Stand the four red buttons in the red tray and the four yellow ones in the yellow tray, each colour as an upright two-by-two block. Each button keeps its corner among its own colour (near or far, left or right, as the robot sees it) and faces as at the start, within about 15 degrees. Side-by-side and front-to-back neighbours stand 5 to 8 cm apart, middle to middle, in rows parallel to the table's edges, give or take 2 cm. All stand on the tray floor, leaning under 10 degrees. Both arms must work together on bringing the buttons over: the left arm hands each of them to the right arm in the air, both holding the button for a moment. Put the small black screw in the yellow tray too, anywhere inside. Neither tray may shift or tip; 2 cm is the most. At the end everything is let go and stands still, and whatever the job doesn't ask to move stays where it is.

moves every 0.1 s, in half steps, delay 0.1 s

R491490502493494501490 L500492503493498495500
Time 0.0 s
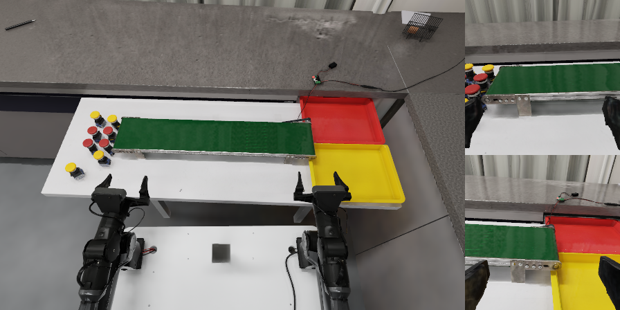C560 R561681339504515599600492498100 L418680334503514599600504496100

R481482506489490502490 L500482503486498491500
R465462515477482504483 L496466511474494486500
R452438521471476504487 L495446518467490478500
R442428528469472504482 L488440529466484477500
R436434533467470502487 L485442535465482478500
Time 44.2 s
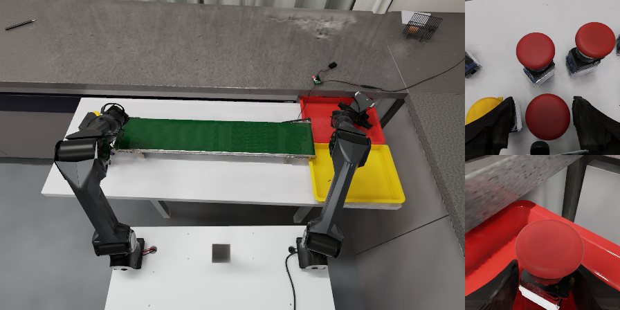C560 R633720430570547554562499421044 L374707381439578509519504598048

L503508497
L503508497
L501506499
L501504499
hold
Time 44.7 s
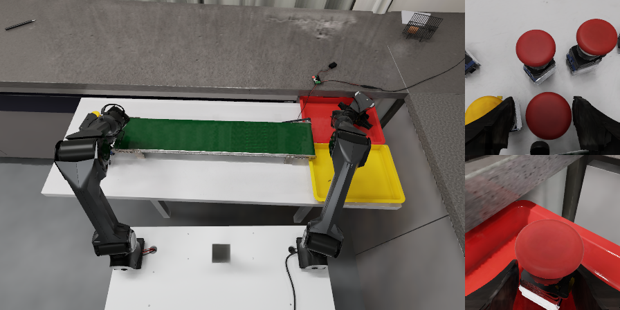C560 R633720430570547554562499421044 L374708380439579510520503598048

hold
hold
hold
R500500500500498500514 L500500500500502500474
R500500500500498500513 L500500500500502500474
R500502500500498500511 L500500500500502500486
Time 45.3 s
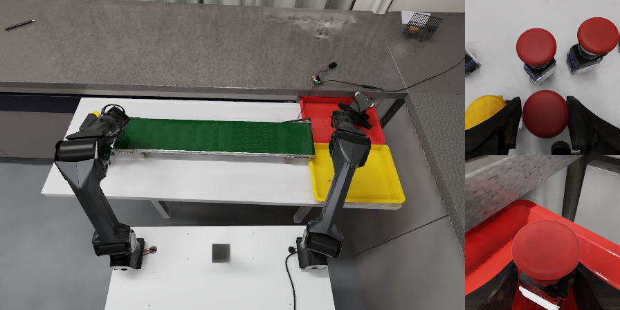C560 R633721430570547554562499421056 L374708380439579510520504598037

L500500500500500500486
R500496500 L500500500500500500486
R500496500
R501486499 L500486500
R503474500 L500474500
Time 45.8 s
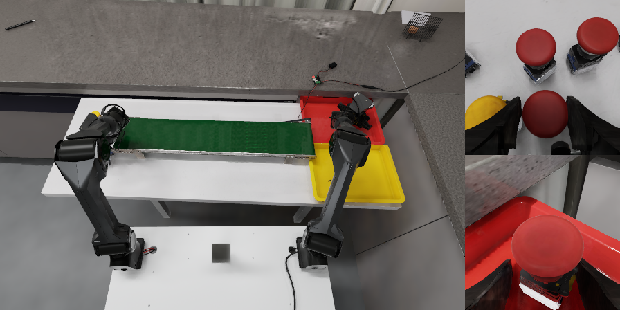C560 R633721430569548554563498422056 L374708380439579510520504598037

R493466493 L497450500
R487460485 L496428501
R470452476 L493410501
R458446468 L494406500
R447442464502498493500 L497408500504498496490
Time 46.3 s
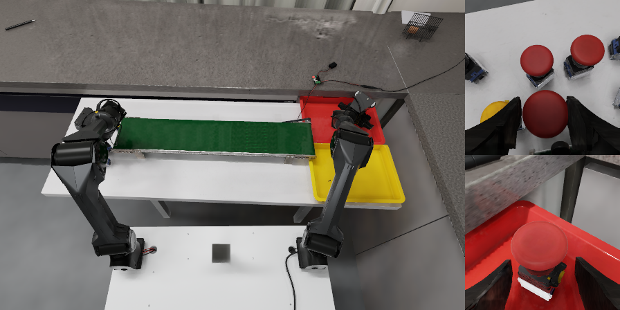C560 R629715426569549554563498422056 L373697381439579510521505598037

R444440464504492489500 L500410500508498491490
R441442467504482480500 L508416503514496480490
R439446471503476473500 L517420507519496470490
R436450473502472469515 L536434511524496463490
R433452479501470467515 L551444516524494460490
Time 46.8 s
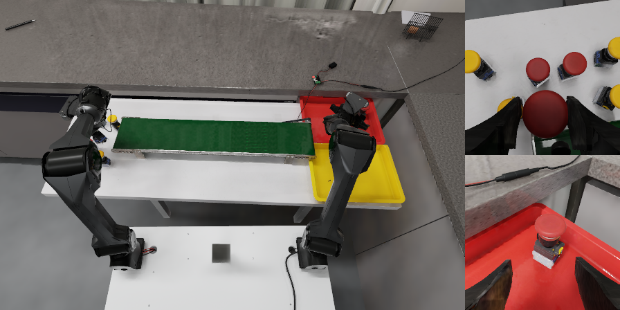C560 R616705418565542564573490432064 L375683380450586513518495598037

R432454480502470466507 L564460521525492459490
R432456483502472466500 L571470526525490459490
R430460484505472466500 L575476527525488459490
R430462487504474465500 L576478532527486458490
R428464489504474465500 L579478532525484456490
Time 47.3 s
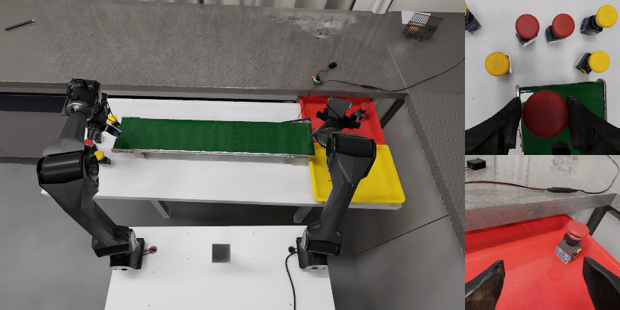C560 R601699414554532578584473453071 L388681382473595518506483598037

R428466491504474465500 L583478533523482456490
R428468491504476465500 L586476534523482456490
R428468491502476463500 L589476534521480455490
R428470491502476463500 L593476535520480453490
R428470491504476462500 L596476536517478453490
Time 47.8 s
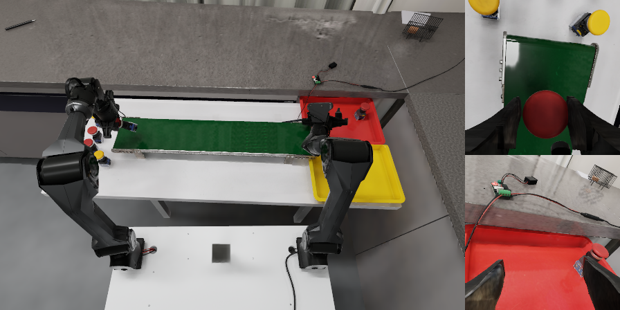C560 R584694412541525588585455473071 L401681384494597523487477596037

R428470491504478462500 L597476537516478451490
R428470491504478462500 L598474536513478451490
R428470491504480462500 L598476536512476450490
R428472491505480463500 L600478537510476448490
R428474491507480462500 L600480537507476448490
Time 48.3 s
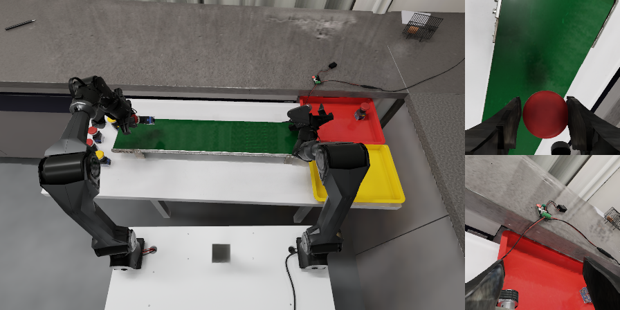C560 R567690411526519595576435492071 L415679387515595526466480592037

R430474490507480462500 L600482537507476448490
R428474491507480462500 L598482539505476448490
R428474491507482462500 L598480539503474446490
R427474490509482462500 L601480539502474445490
R428474491509482462500 L601478539502474445490
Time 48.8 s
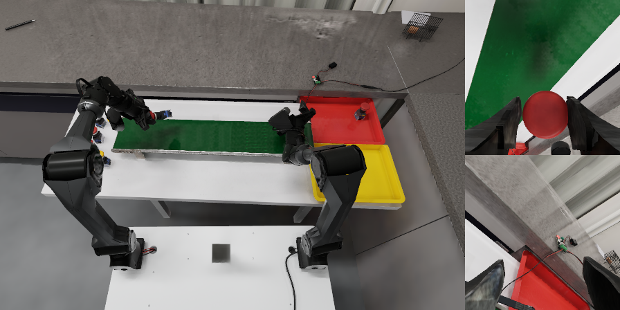C560 R550686408511515598558419506071 L430680391535590527450493586037

R430474490511482464500 L600476537501474443490
R428474491511482464500 L600474537499474442490
R428476491511482464500 L600472537498474443490
R428478491514482464500 L598470536497474442490
R427476493514482464500 L598468536495474440490
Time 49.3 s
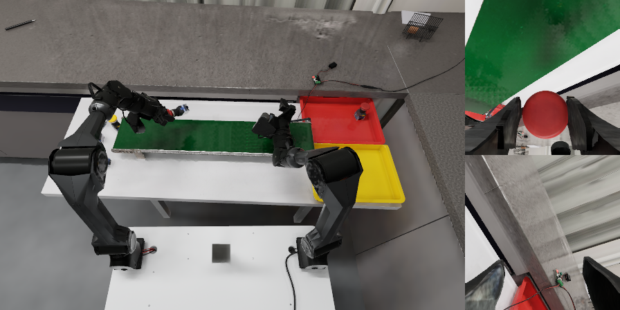C560 R533683406496512599534407513071 L446680394554579529440512579037

R425474494515482465500 L597466537494474442490
R424472495516480467500 L597464537492474440490
R424472498518480468500 L596462536491474439490
R422472497519478470500 L594462534488474438490
R421472498519478470500 L593458533488476438490
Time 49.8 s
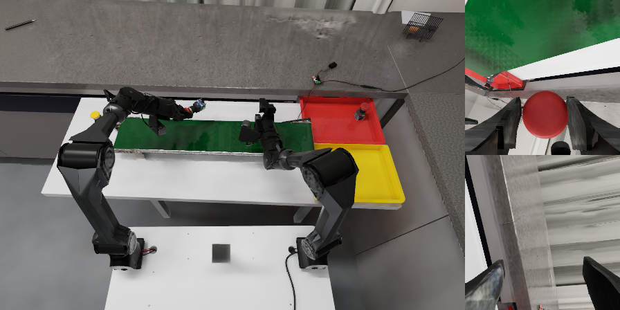C560 R517679404480509598509401511071 L461681398570564531437534570037

R419476499519476470500 L593456533487476440490
R422478502519478473500 L587454532485478441490
R447484504515486481500 L565454528490482453490
R455490510514488485500 L557452525490484455490
R459494515513488488500 L554450525491484457490
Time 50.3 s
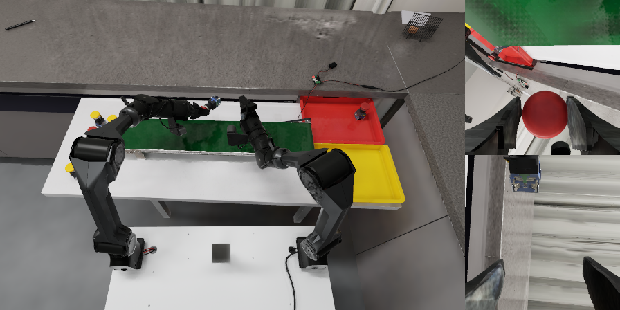C560 R502675402464506593489401502071 L473682401580551532441554560037

R459496517512488489500 L554448522493486458490
R466496519510492494500 L550448520495488461490
R475496523509498498500 L544446520498490467490
R480496523507500499500 L537444518499490472490
R484496522507502502500 L534444518499492472490
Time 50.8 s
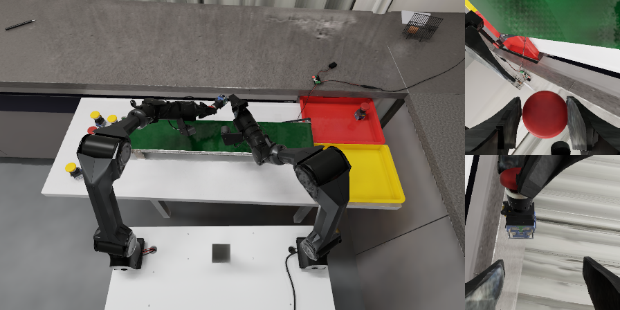C560 R496674404456506590483402498071 L480684402583545533444562555037

R489498518507502502500 L532440518500492473490
R492498521505504503500 L532438518500492473490
R491496524507504505500 L532436518502492475490
R491496524505504506500 L533436519502492475490
R496496520505504506500 L529436517502492475490
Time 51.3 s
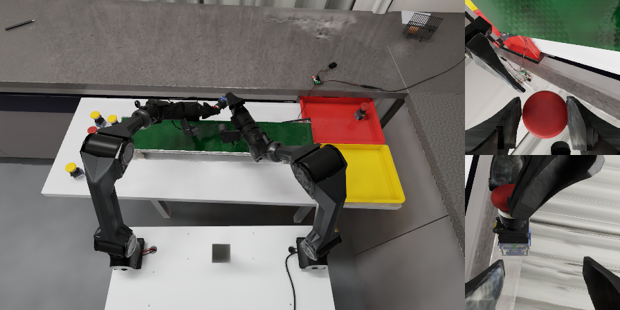C560 R493674407455506589481402497071 L482684403583545533444563554037

R499496514507504505500 L525438516502492475490
R501496513505506506500 L520438514502492475490
R501494510505506506500 L519438515502494475490
R502494511505506506500 L518438514503494476490
R502494511505506506500 L518438514503494476490
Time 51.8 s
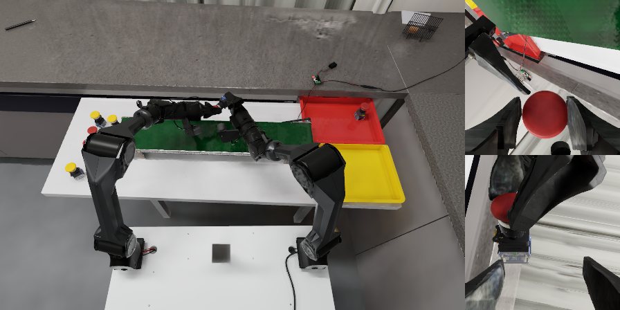C560 R493675407455507589481402498071 L483684404583544534444563554037

R504492510505506506500 L516442510501494477490
R502492506505504506500 L514452507500496482490
R503492503 L508464503501498486490
R500496500 L504474502501498492490
L503484500
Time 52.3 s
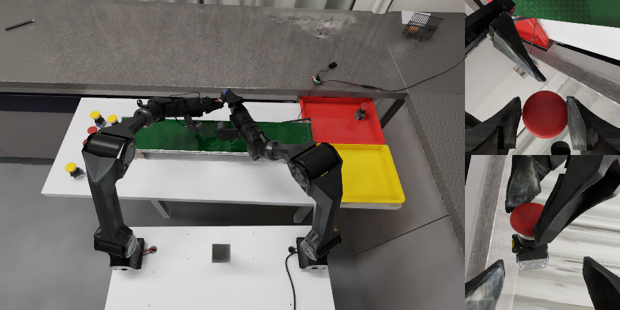C560 R493674408457503590483402495071 L485678405586537536449568553037

L500492500
hold
hold
hold
R495502518497500497500
R486502536495500494500
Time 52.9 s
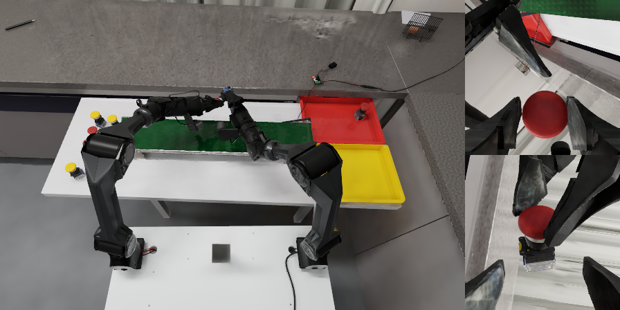C560 R493674409457503590483401495071 L485677405586536537449568553037

R483506544492500491500
R485510543491500490500
R492512536492502491500
R495510531495502494500
R500506521
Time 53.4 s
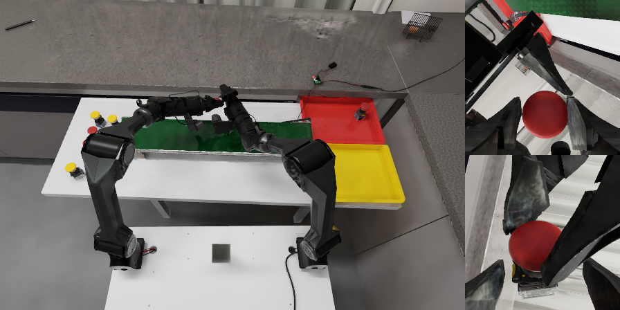C560 R488675416457508590480402498071 L485677405586536537449568552037

R503502513
R507500507499502499460
R507498505499502499460
R508498503499502499460
R507492502500500500475 L500504500
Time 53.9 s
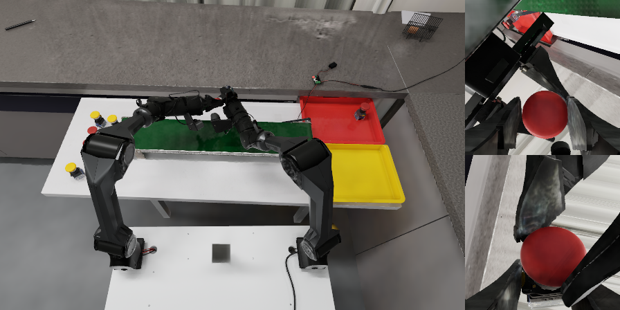C560 R487676418457509590479402500037 L485676405586536537449568553037

R507492502500500500475 L500504500
R507492502500500500475 L500504500
R505494503 L500504500500500500514
R504494502 L500504500500500500512
R504494502 L500504500500500500508
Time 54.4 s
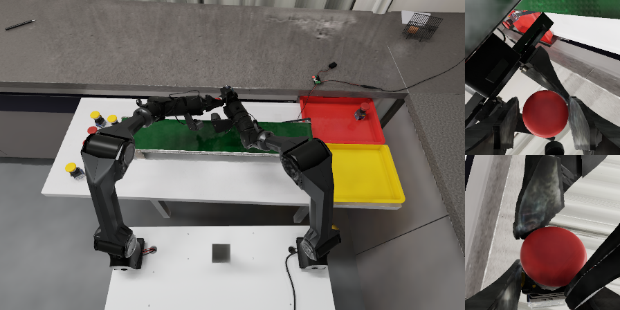C560 R489677418458510590478402501037 L485676405586536537449568553048

R497490497
R493492495
R495494497
R495498497 L488498495
R495498497 L477494489
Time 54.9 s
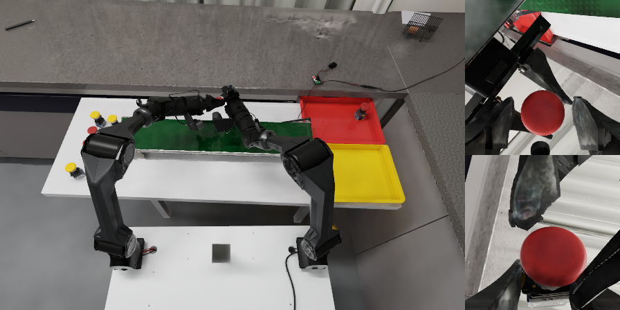C560 R489676418458510590478402500037 L485676405586535537449568553048

R506500498 L460488479
R517500495 L446480475
R543506491500506506490 L435482475502502506500
R570512489498512510490 L432488475505502512500
R586516488495520518490 L432496477509504522500
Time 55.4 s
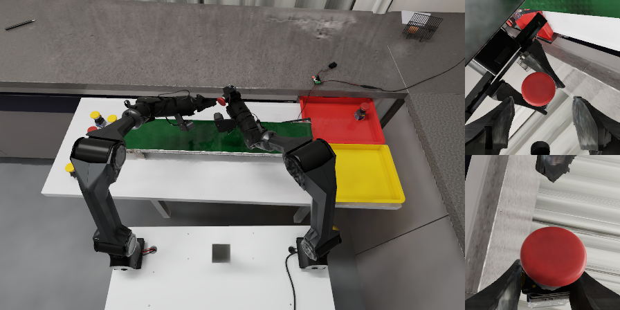C560 R493676417459509591480402500037 L476672401586535538449567554048

R591516489493526525490 L435504480512506532500
R593516487491528529490 L433510485513508536500
R596518487491530532490 L433514487513508539500
R596520487491530532490 L430516493513506539500
R593522487491530532490 L428516497515506541500
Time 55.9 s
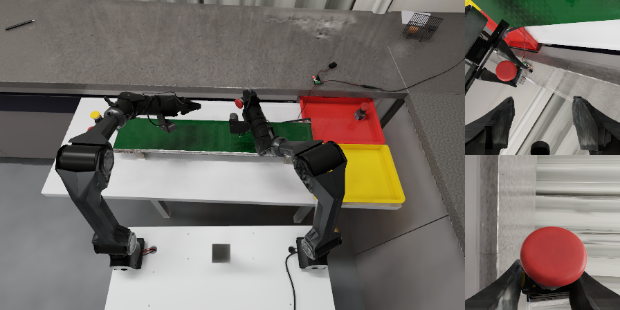C560 R511677414474507596499400507037 L463671397579550537440549563048

R593524487489528533490 L426516501515508541500
R594526486489528533490 L426518504513508542500
R594526486492528534490 L425518505513508542500
R592528486492526534490 L423520507513508542500
R592528486492526534490 L422520508513510542500
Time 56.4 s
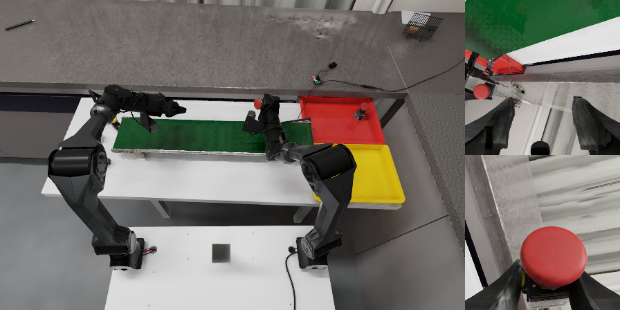C560 R529678411492507599524403509037 L450673396567565535436527572048

R590530484492524534490 L420520509513510542500
R592532483494524532490 L420520509513510542500
R590532481494524532490 L419520511512510543500
R589532483494524532490 L417520512512510543500
R589534483495524534490 L417520512512510543500
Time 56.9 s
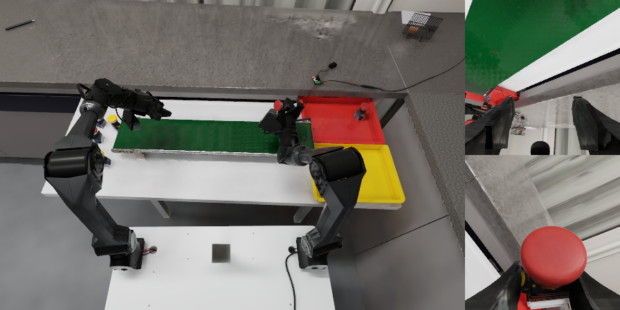C560 R546680408507509599547412505037 L438674395554578533441507580048

R590536481495524534490 L414522512512512543500
R590536481495524534490 L413522513510512545500
R588536481495524534490 L411522514510512545500
R588536481495524534490 L411524514509512546500
R586538480495524534490 L410526516509514546500
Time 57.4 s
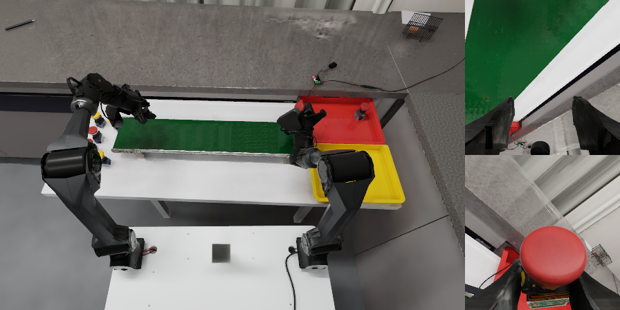C560 R564682405521511597567426493037 L425675394538587532452489587048

R586542480495524534490 L410528516507514547500
R586546480492522534490 L407528516507514547500
R585546478492522534490 L405528517504514547500
R583546480494522532490 L403528517504516547500
R581546479495522534490 L403526517503518548500
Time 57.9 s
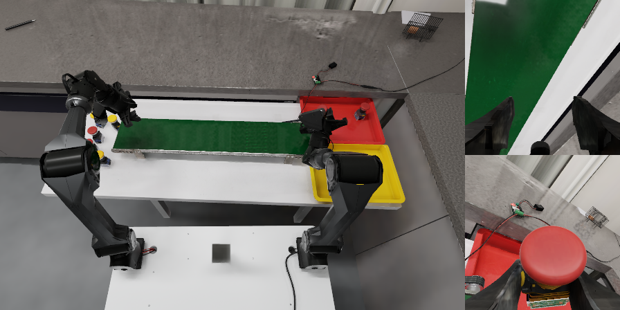C560 R582684401535515592580443479037 L412678393520594529467478592048

R579546481495522534490 L401526515501518550500
R580546482495522534490 L401524515501518550500
R581546489497524532490 L400524514500516551500
R581546495497524532490 L398522515500516551500
R581554501497524532490 L398522518498518552500
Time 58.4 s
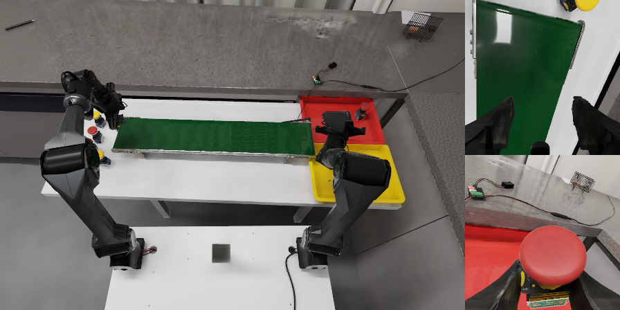C560 R599687398547521586585463463037 L399681392501597525485476596048

R581564504495526534490 L397520519498518552500
R577570509495528534490 L395520520497518554500
R577572515495528534490 L395518520497518554500
R574576520495528534490 L397518522495520555500
R571578523495528534490 L397518522494520556500
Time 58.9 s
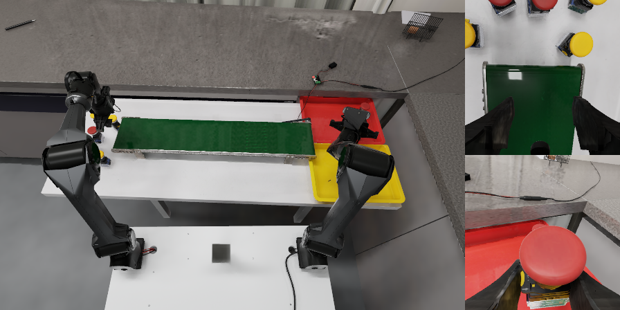C560 R615694402557530576582481446037 L387685391481596518501482598048

R565580528494530535490 L398520523492518555500
R560580532494530535490 L402520525491518556500
R555580535494528532490 L406524524488520556500
R549580534493522525490 L412522524490518555500
R533566522492514518490 L433514524494516545500
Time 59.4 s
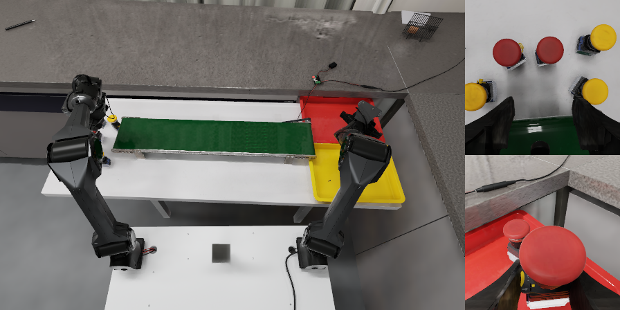C560 R627704410565541564571498429037 L373691391459591510511494599048

R525562516491506511490 L443516523493516541500
R519558515491500508490 L446518524492516539500
R516552515491498505490 L449518521493516538500
R511552512493496504490 L452518521497516532500
R507548507493496504490 L458514521498516528500
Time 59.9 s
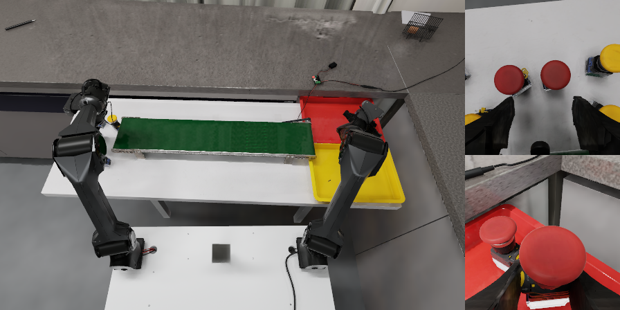C560 R632711413566544560567500426037 L368696391448585505513501599048

R502544506493496504490 L462510523498516525500
R503536503494496502490 L463508522497516524500
R500534503496496504490 L465506521499516523500
R500534500497496503490 L468506521500516521500
R500532500496496501490 L468506521500516521500
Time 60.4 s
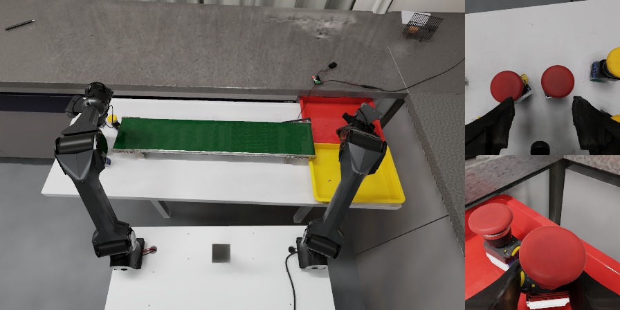C560 R632716414565545561568500427037 L367699391446584505513503599048

R500528500 L468502521500516521500
R500526497 L469498519500516521500
R500522497 L471494518500516518500
R500518497 L471494518500516518500
R500516497 L471492518499516520500
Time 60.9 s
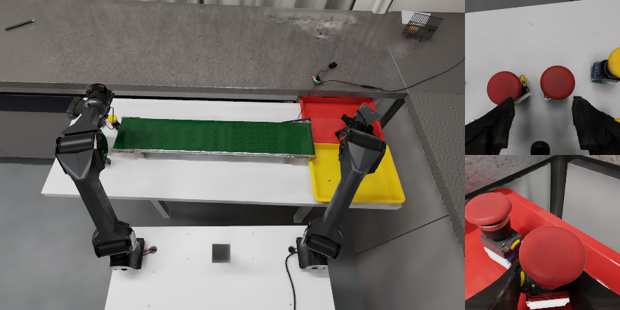C560 R632718414565545561568500427037 L367700391445584505513503599048

R500516497 L471492518500516518500
R500516497 L474492515499514517500
R500516497 L477492510498512515500
R500514497 L481492506498508513500
R500510497 L487492503498504510500
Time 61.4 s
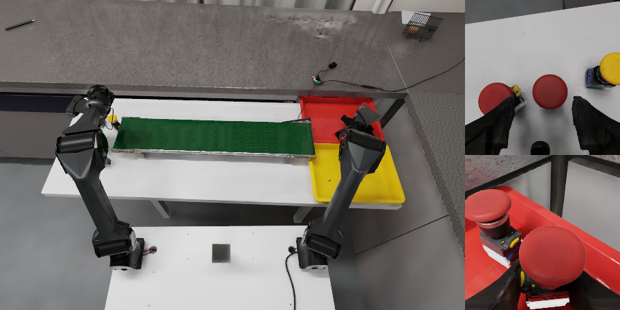C560 R633719414565546561569499428037 L364700394441580509519503598048

R500510497 L493494501
R499508499 L497496500
R499508499
R499508499
R497508497
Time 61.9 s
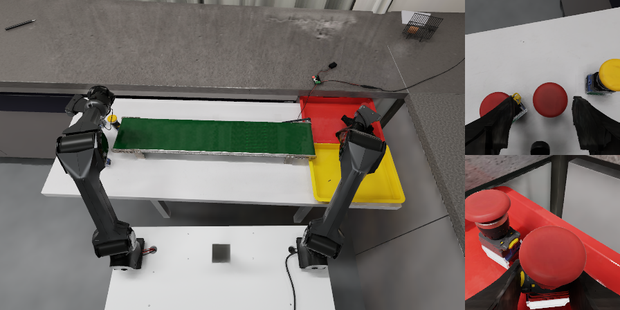C560 R633719414565545561569499428037 L363699394439579509520504598048

R497508497
R497508497
R497508497
R497506497
R499506499
R499506499
R499506499
R499506499
R499504499
R499504499
R499504499
R499504499
R499504499 L494512502500500500508
R499504499 L490524506500500500508
R499504499 L487528506
R499504499 L486528505
R499504499 L487522503
L486520499
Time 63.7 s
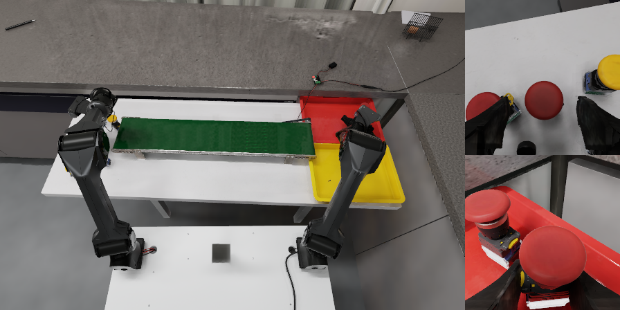C560 R633719414565545561569499428037 L363704396439579510521504598055

L483520496
L486516496
L486516493
L486518493
L488514492
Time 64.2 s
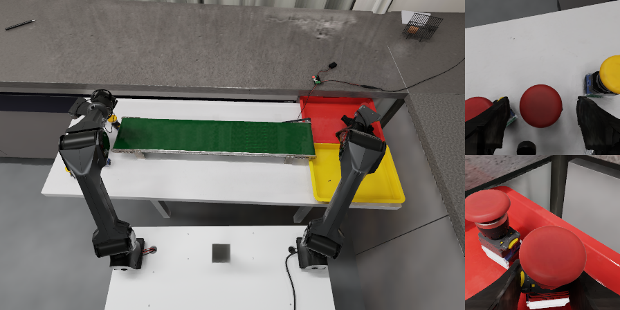C560 R633719414565545561569499428037 L361706396439578511521503598055

L491512492
L492508491
L492506491
L492506491
L492506491
L493504493
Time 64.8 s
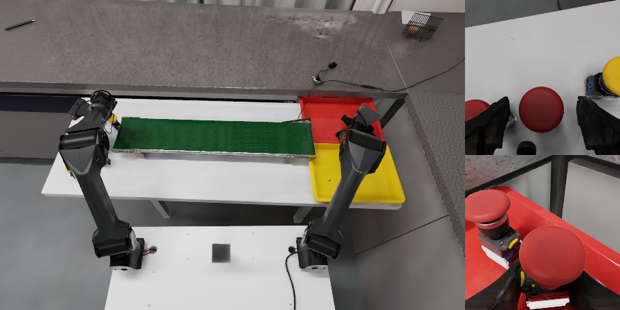C560 R633719414565546561569499428037 L360707396439579510521504598055

L496502496
hold
hold
hold
R499502499499500501518 L500502500500500500467
R499502499499500501518 L500500500500500500467
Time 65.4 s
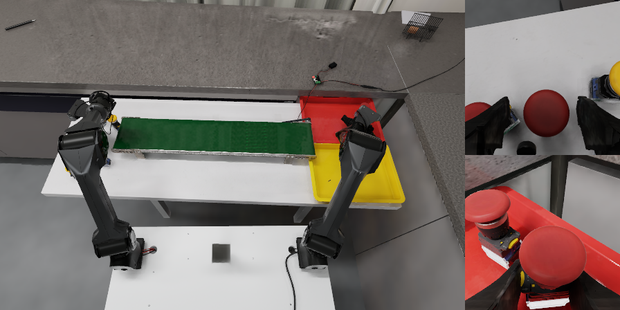C560 R633719414564546561569499428041 L360707395439579509520504598041

R500502500500500500513 L500500500500500500481
R505482503504502496500 L500500500500500500486
R507476505506502495500 L500500500500500500486
R507476505505502493500 L500500500500500500486
R507468505505502493500 L500488500
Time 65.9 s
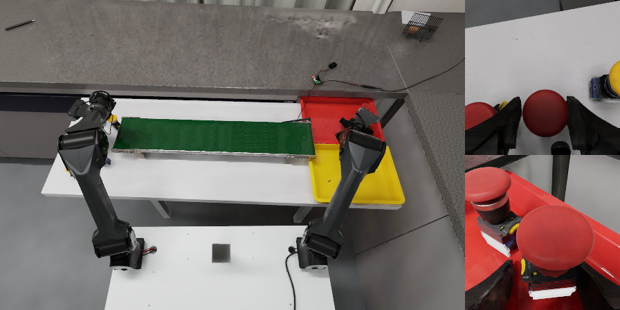C560 R632722413563549560570499428054 L360708395439579510520504598037

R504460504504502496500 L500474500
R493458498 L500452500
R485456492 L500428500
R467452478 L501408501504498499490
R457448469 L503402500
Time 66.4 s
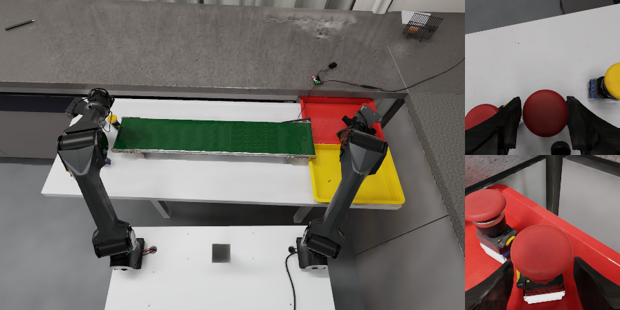C560 R631717411565548559568500426054 L360701396439579509521505598037

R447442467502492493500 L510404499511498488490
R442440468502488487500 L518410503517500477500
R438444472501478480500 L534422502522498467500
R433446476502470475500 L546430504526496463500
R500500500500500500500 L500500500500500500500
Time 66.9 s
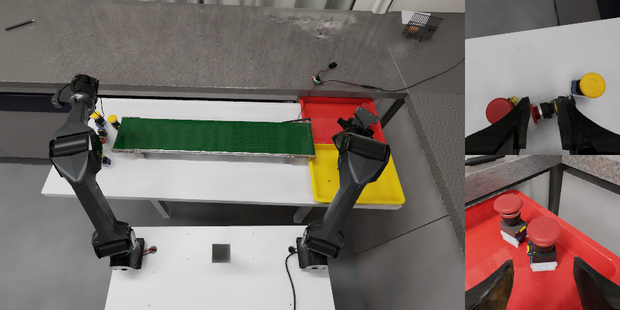C560 R621706402563543565574494433054 L363686395451586514518494598023

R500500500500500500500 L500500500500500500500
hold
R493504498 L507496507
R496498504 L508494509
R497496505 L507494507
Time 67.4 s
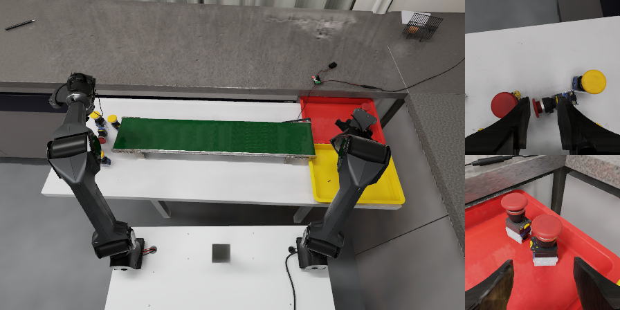C560 R621707402563544564573494432054 L362687394450586513517496598023

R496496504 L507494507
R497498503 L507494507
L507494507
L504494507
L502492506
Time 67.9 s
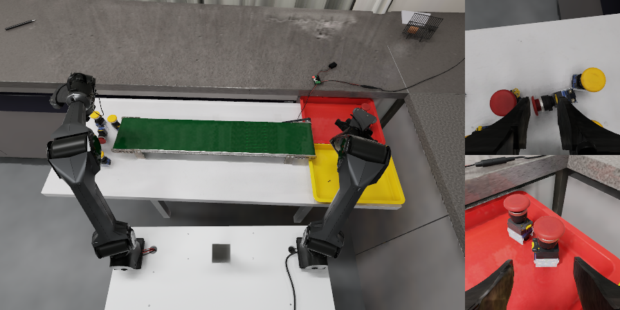C560 R620706402563543565574494433054 L363687394451586513517495598023

L502492506
L501494504
L501494504
L500496503
hold
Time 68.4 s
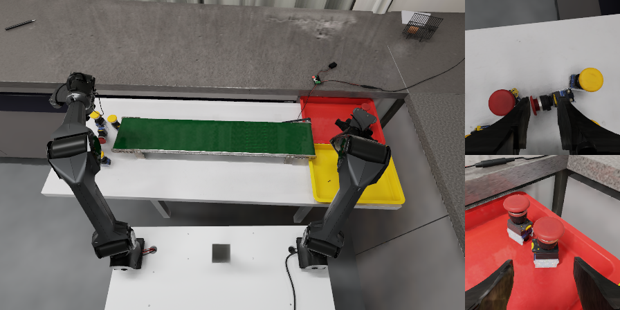C560 R621706402563543565574494433054 L363686395451586514517494598023

hold
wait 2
L501506499496508498508
L503512497492518497508
L504518496485530495510
L503526492481536493506
